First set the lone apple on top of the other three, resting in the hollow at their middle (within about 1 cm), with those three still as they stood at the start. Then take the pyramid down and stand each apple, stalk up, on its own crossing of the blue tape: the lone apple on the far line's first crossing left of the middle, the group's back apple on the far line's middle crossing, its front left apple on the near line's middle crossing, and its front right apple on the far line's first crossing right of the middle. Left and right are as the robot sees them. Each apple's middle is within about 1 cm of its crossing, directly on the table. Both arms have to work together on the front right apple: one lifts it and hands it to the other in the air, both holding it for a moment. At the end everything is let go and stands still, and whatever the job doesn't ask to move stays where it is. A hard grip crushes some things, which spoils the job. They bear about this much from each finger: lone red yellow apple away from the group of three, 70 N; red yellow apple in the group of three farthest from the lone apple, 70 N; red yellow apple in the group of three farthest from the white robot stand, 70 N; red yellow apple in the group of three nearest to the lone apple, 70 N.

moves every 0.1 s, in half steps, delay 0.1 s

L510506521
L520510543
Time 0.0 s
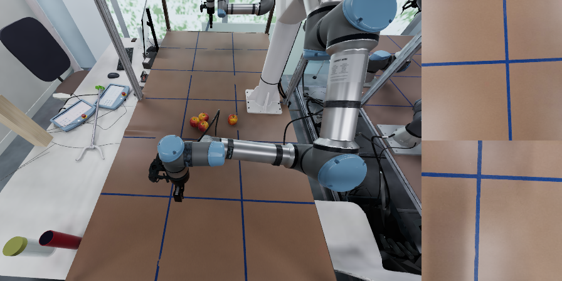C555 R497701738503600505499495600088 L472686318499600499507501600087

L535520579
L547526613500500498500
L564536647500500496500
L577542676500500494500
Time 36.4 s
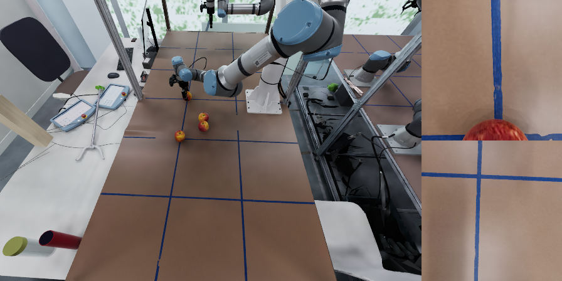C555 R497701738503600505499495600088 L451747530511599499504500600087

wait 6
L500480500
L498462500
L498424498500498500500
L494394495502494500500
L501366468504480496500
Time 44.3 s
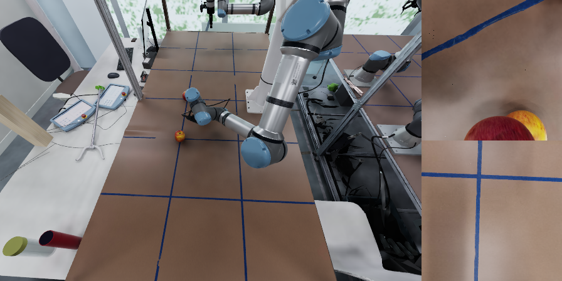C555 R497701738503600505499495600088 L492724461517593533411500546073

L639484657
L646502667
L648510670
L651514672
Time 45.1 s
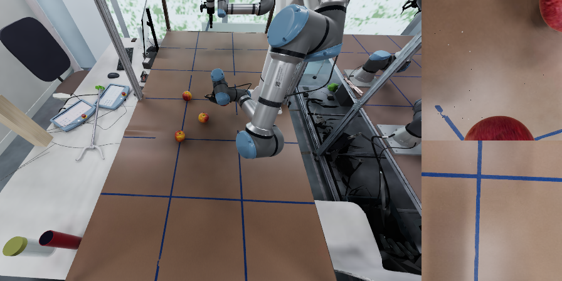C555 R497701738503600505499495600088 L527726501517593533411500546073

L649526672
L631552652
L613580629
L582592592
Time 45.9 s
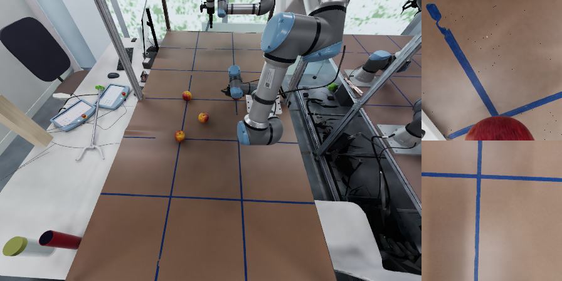C555 R497701738503600505499495600088 L550742528517593533411500546073

L502534504
L500520502
L500514500
L500508500500500500514
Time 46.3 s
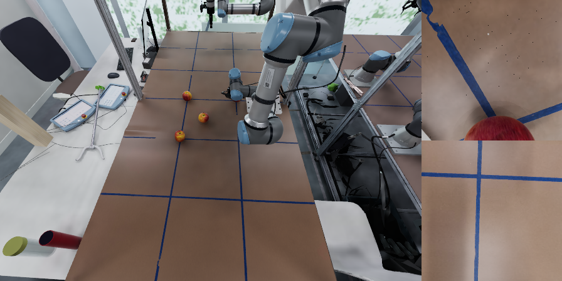C555 R497701738503600505499495600088 L551746528517593533411500546073

L498504500500500500514
L498500500500500500514
L498500500500500500515
L498498500500500500515
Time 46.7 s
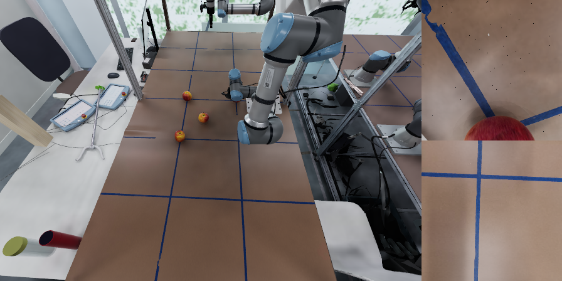C555 R497701738503600505499495600088 L551746528517593533411500546087

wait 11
L500480498
L498458494
L493420489502498502500
L488388481502494502500
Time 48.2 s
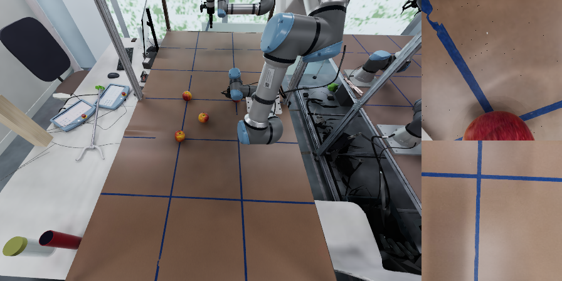C555 R497701738503600505499495600088 L551743528517593533411500546087

L464366453508486505500
L442354426515478509500
L407384391523468512500
L381416365527460514500
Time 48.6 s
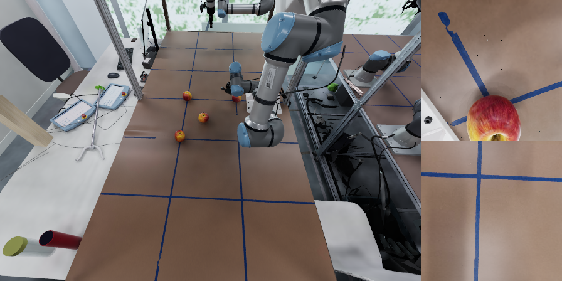C555 R497701738503600505499495600088 L546727522513591538409496540087

L361450347533452515500
L348474336536448517500
L343488328538446519500
L339494325538446519500
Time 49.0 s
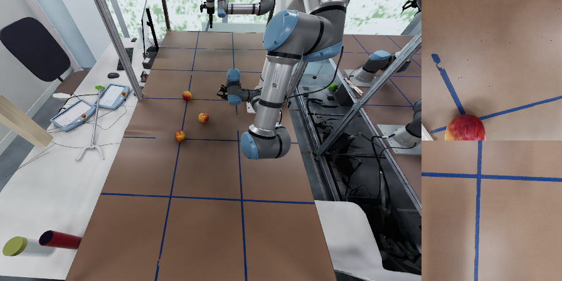C555 R497701738503600505499495600088 L529721505498585552403485520087

L341500322536446519500
L341500324536448517500
L354502337531456515500
L365502348527462514500
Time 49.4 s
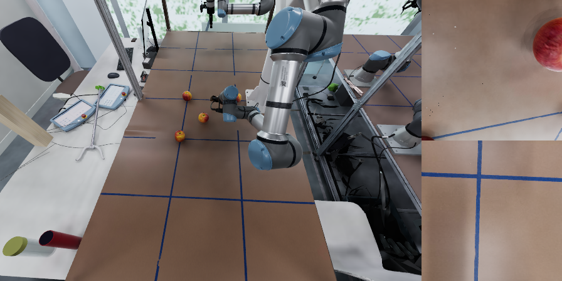C555 R497701738503600505499495600088 L509721484479576562403476496087

L391502374519472510500
L411502397515478507500
L436502423508486505500
L453502444506490503500
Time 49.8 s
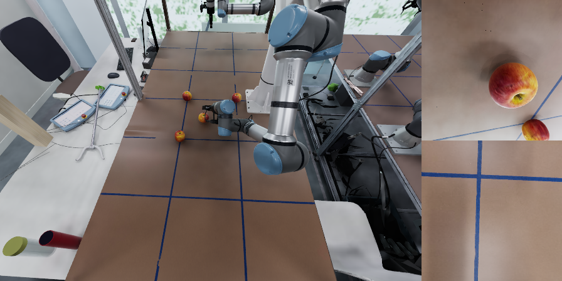C555 R497701738503600505499495600088 L496721470468569565405473483087

L471504464504494502500
L484504477
L491504487
L495504492
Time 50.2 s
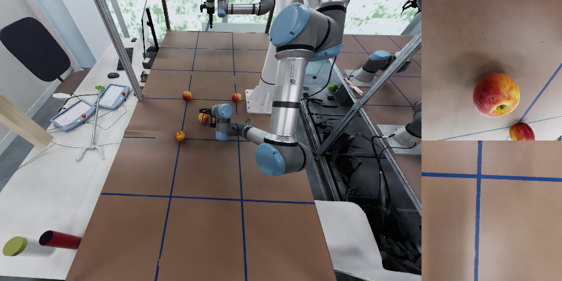C555 R497701738503600505499495600088 L493721466466568565406472480087

L498502494
L500502496
L500502496
hold
hold
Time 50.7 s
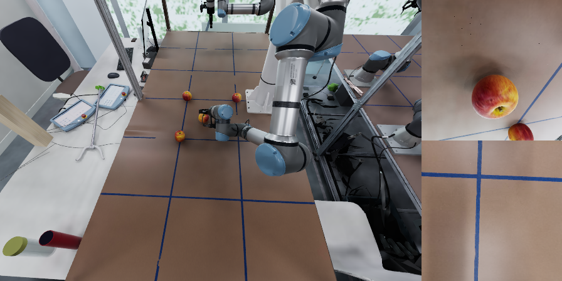C555 R497701738503600505499495600088 L493721466466568565406473480087

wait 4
L495516506
L489532511
L480562520
L472586526
